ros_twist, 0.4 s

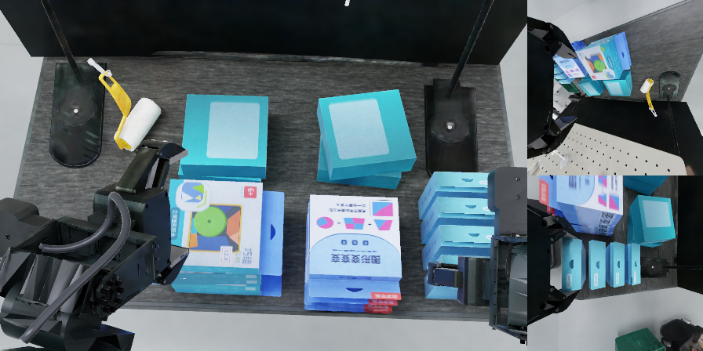R 415 -236 82, 37 -1 -93, -3 -100 0, 85. L 439 119 261, 65 -37 -66, 71 -2 70, 106. Camera 163 29 907, 42 1 -91, 2 -100 0

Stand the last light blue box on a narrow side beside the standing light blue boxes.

right_twist: {linear: {x: 0.001, y: 0.001, z: -0.001}, angular: {x: 0.00, y: -0.01, z: 0.00}}
right_gripper: {position: 0.102}
left_twist: {linear: {x: 0.000, y: 0.000, z: 0.000}, angular: {x: 0.00, y: 0.00, z: 0.00}}
left_gripper: {position: 0.107}
